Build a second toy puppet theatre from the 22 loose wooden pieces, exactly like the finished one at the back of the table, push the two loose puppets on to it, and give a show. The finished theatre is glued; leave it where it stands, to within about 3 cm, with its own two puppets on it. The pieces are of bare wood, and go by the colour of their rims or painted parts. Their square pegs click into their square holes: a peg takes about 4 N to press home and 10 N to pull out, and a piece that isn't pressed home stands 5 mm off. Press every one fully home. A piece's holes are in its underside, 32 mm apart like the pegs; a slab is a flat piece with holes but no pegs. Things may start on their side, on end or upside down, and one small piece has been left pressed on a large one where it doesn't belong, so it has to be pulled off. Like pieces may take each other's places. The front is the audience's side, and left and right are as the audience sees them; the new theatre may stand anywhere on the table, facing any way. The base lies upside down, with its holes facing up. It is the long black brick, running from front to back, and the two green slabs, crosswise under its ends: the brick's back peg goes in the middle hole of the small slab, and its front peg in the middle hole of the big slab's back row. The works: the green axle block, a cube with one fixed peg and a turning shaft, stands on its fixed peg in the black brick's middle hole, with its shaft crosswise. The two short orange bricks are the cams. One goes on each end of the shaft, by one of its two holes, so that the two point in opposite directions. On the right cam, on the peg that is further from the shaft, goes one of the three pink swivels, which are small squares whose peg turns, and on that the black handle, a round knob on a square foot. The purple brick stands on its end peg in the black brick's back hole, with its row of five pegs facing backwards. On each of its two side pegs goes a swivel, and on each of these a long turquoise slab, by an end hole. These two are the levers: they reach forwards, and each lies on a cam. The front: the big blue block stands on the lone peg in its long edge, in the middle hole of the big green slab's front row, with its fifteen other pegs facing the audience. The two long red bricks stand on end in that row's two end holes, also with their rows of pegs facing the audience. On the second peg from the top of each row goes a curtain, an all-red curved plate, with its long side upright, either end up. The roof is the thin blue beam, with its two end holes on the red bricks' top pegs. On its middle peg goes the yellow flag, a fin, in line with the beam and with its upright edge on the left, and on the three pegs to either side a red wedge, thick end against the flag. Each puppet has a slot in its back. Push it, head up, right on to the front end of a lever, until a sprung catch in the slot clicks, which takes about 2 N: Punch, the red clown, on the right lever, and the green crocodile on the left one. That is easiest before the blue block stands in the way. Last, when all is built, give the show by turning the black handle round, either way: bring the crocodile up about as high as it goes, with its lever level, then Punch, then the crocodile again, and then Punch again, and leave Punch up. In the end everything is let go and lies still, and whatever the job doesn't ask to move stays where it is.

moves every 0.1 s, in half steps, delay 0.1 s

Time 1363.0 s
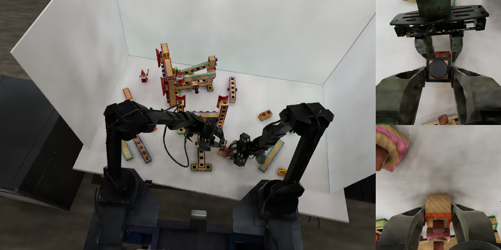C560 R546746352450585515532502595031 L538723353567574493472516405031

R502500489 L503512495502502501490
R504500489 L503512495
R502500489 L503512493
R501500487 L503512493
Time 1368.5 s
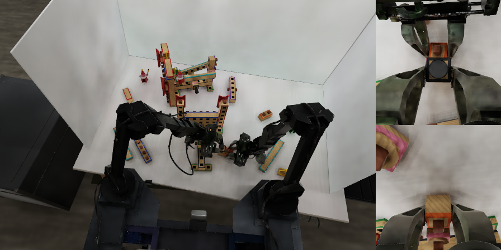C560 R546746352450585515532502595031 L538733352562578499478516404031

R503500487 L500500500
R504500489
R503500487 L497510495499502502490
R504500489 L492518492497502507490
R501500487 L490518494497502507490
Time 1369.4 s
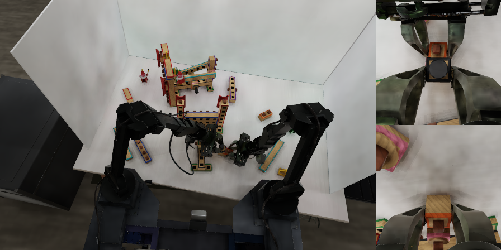C560 R546746352450585515532502595031 L538733352561579498478515404031

R502500489 L512506506502500500490
R504500491 L514502509
R504500489 L516502507
R502500489 L514500509
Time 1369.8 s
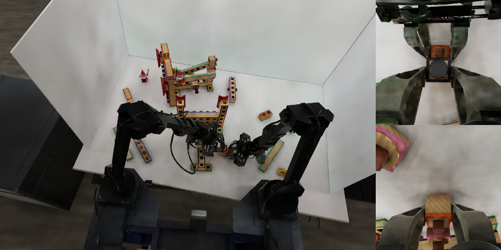C560 R546746352450585515532502595031 L540733353562579498478515404031

R502500489 L512502506
R502500489 L511502504501502504490
R502500489 L511502502498502509490
R501500487 L508506500494502512490
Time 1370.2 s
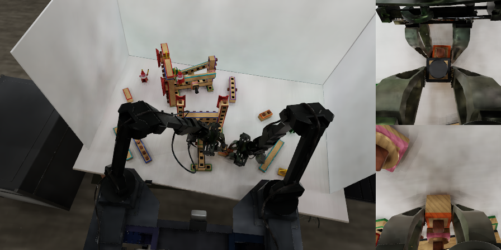C560 R546746352450585515532502595031 L540733353560580498478514403031

R501500487 L508506500495502514490
R502500489 L508508498495506514490
R502500491 L507510494495506514490
R501500487 L507504494495506514490
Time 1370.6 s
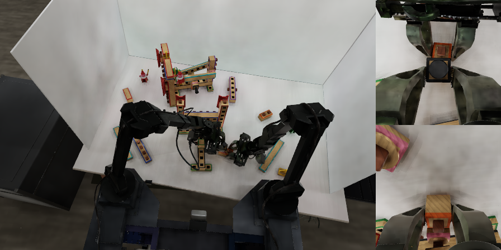C560 R547746352450585515532502595031 L540734354553585495479507403031

R502500489 L506504488495508514490
R501500487 L500508490495508514490
R504500489 L501510485494508512490
R502500489 L496514482493508512490
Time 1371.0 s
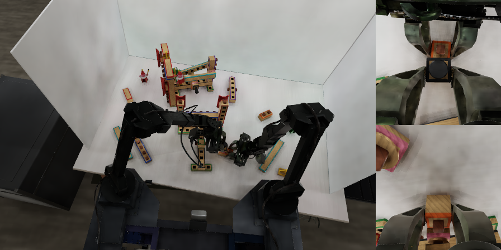C560 R547746352450585515532502595031 L540734354547588491478502403031

R501502487 L495516481494506510490
R501502487 L494518481496508507490
R501500487 L492522481497506507490
R501500487 L489526480497506507490
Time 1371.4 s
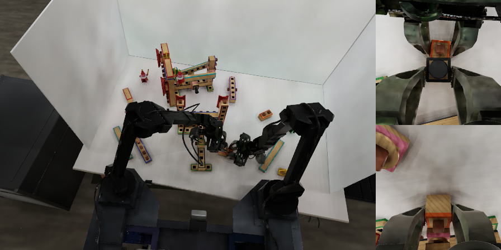C560 R547746352450585515532502595031 L540734354544589489477500403031

R503500487 L491522479497506507490
R504500489 L491526478496506507490
R501500487 L491528478497506507490
R502500489 L489530478497506507490
R501500487 L489528478497506507490
R499500488 L488530476496506507490
R501500487 L488528476496506507490
R503500487 L490528476496506507490
R501500487 L493522479497506505490
R501500487 L495518481497504505490
R501500487 L501510485499504502490
R502500489 L504504489
R501500487 L501508487
R501500487 L501508487
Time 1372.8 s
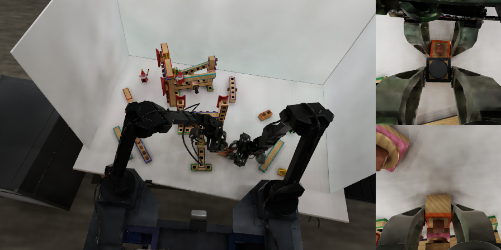C560 R547746352450585515532502595031 L540734354544589489477500403031

R504500489 L501512485
R502500489 L499512486
R501500487 L501508487
R501500487 L501510485
R501500487 L501510485
R501500487 L499510486
R504500489 L501508487
R502500489 L501510485
R501500487 L501508487
R503500487 L499510486
R501500487 L501510485
R502500489 L501508485
R501500487 L494520483499504504490
R501500487 L488528484497504507490
R501500487 L485530481496504509490
R501500487 L481536480496506509490
R502500489 L476546475494506512490
R501500485 L476546475494506512490
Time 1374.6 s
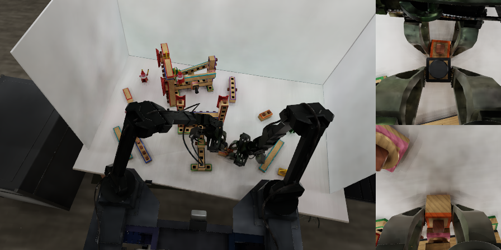C560 R547746352450585515532502595031 L540734354544589489477500403031

R501500487 L469556472493506514490
R503500487 L464564469493506516490
R501500485 L465562471493508516490
R501500487 L468552470491504514490
R501500487 L469548474489502515490
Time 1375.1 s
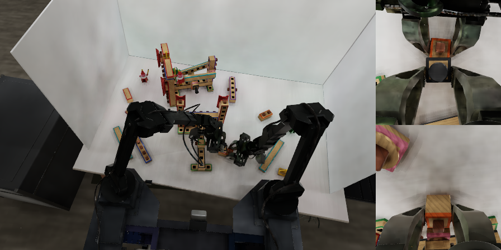C560 R546746352450585515531502595031 L540736354543589489477499403031

R501500487 L469550474487500515490
R504500489 L470548478487500515490
R504500489 L466548477491504512490
R501500487 L467546475497510507490
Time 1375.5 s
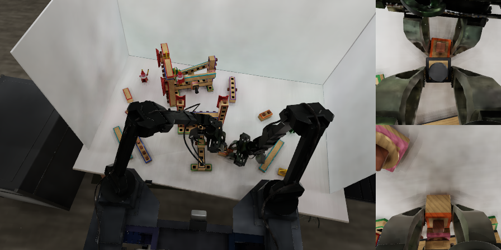C560 R546746352450585515531502595031 L540736354543589488479497402031

R503502487 L468544477501514504490
R502500489 L470540478503514503490
R502500489 L474542475498510511490
R502500489 L477540472496506517490
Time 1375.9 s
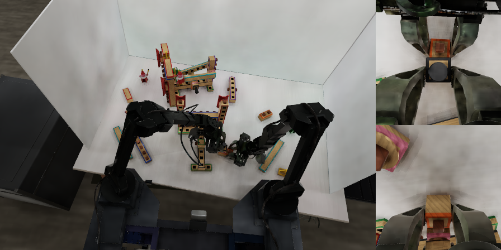C560 R546746352450585515531502595031 L540736354546588489475501403031

R502500489 L476540475495504524490
R502500489 L473544473494504526490
R501500487 L470546476492506518490
R504500489 L467548475493508512490
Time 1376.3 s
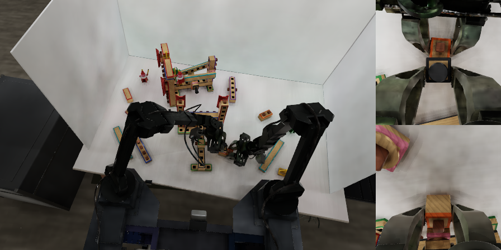C560 R546746352450585515531501595031 L540736354541591490478499403031

R502500489 L468546477492506510490
R503500487 L466546479492504508490
R503500487 L476532485493502506490
R502500489 L487516489497502503490
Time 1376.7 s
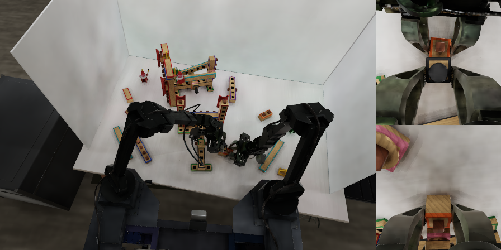C560 R546746352450585515531501595031 L540736354543590489477499403031

R504500489 L496504493498502500490
R504500489 L506492499501500498490
R502500489 L504492499
R502500489 L503494497
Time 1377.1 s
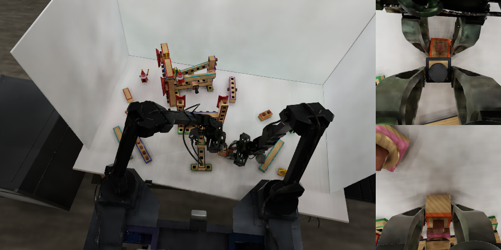C560 R546746352450585515531501595031 L540736354543589489477499403031

R501500487 L499496496
R502500489 L501496498
R501500487 L501496498
R504500489 L501496498
R502500489 L501496498
R501500487 L501496498
R504500489 L501496498
R503500487 L501496498
R503502487 L504492499
R503502487 L504490499
R503500487 L504490499
R503502485 L507484503503502495490
R505504485 L509482502
R503502485 L509482502
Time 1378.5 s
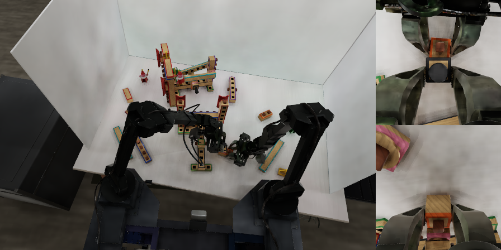C560 R546746352450585515531501595031 L540736354543590489477499403031

R504502483 L509478504
R504504483496500499490 L512476506
R504504483 L512476506
R504504483 L514472505503500495490
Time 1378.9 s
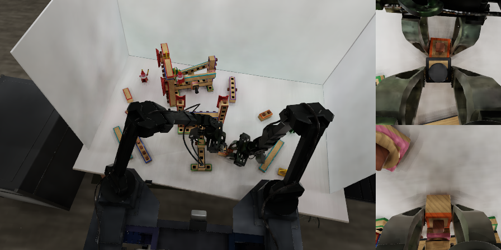C560 R546746352450585515531501595031 L540736353543590489477498403031

R506506482493500497490 L516472507504500493490
R506506482493500497490 L514474507504500493490
R506506482 L512474506505502495490
R508506482 L513474503503502495490
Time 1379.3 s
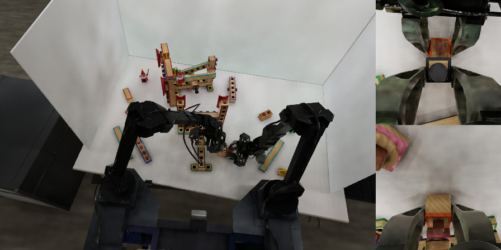C560 R546746352450585515531502595031 L540736353543590488477498403031

R506504482 L514474505504500493490
R506506482 L514474507504500493490
R507506484 L514472507504500493490
R507504484 L512474506505502495490
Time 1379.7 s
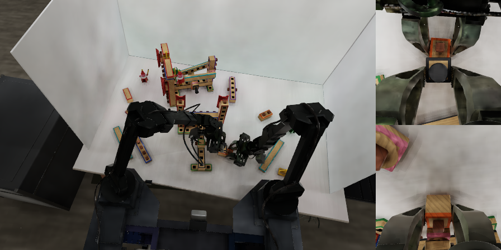C560 R546746352450585515531502595031 L540736353543590488477498403031

R507504484 L514474505503502495490
R506506482 L514474507505502495490
R506506482 L514474505504500493490
R505504485 L514472507504500493490
R507504484 L514472505503502495490
R507506484 L514472505505502495490
R506506482 L516472507504502493490
R506506482 L511480504503500495490
R506504482 L504488501501500498490
R507504484 L502492500
R507504484 L497502497500502500490
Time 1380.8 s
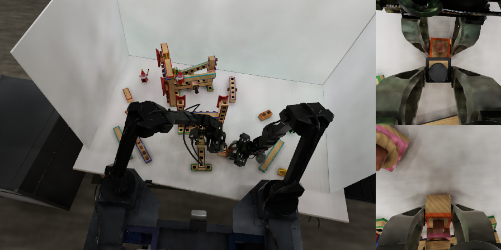C560 R546746352450585515531502595031 L540736353543590489477498403031

R505504485 L495506495
R504504483 L495506495500502502490
R507504484 L494510493
R505504485 L490514492499504504490
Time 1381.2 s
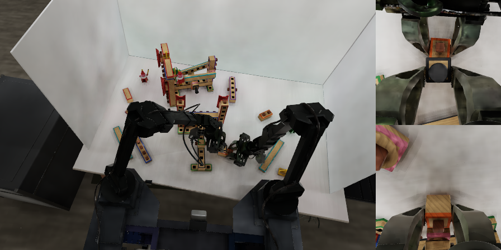C560 R546746352450585515531502595031 L540736353543589489477498403031

R505504485 L490516492
R507504484 L487520489497504507490
R507502486 L487522487497504507490
R505502486 L488520491499504504490
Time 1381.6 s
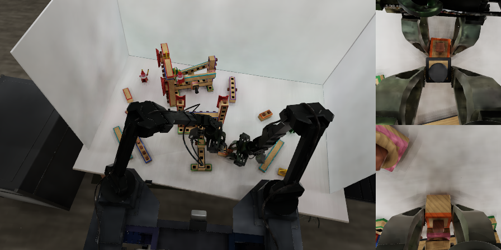C560 R546746352450585514531502595031 L540736353543589489477498403031

R505502486498500499490 L492514492
R505504485 L494512491
R505502486 L494508493
R504502483 L496506493500502502490
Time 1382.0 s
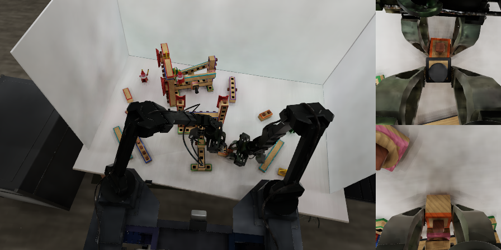C560 R546746352450585514530502595031 L540736353543590489477499403031

R505502485 L495510495
R504502489 L499502496
R505502485498502499490 L501500498500502500490
R503500487 L501498498
R506502488
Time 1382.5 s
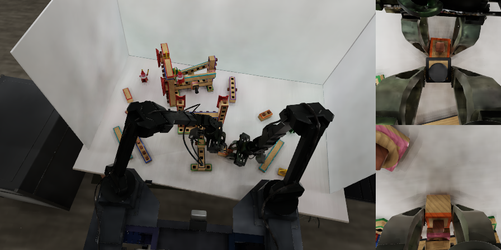C560 R546746352450585515530502595031 L540736353543590489478499403031

R506500488
R503502487 L503500497
R503502487 L503500493
R503502487
R505502485
R504500489
